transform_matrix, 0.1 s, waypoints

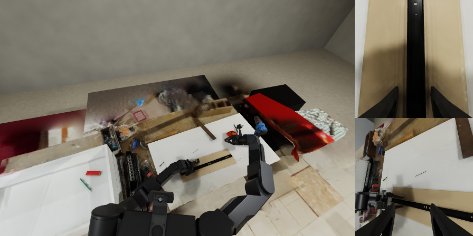R 569 -383 253, 28 76 -59, 39 -65 -65, 44. L 432 -155 39, 25 -49 -84, -91 -41 -3, 39. Camera -57 -63 1210, 64 4 -77, 7 -100 1
right matrix: 0.880 0.386 0.276 0.569 0.047 -0.651 0.758 -0.383 0.472 -0.654 -0.591 0.253; gripper: 0.044
left matrix: 0.333 -0.910 0.247 0.432 -0.769 -0.414 -0.488 -0.155 0.546 -0.028 -0.837 0.039; gripper: 0.039

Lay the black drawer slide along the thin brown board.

right matrix: 0.880 0.386 0.276 0.569 0.048 -0.650 0.758 -0.382 0.472 -0.654 -0.591 0.253
left matrix: 0.327 -0.914 0.241 0.434 -0.780 -0.405 -0.477 -0.154 0.533 -0.032 -0.845 0.052; gripper: 0.040
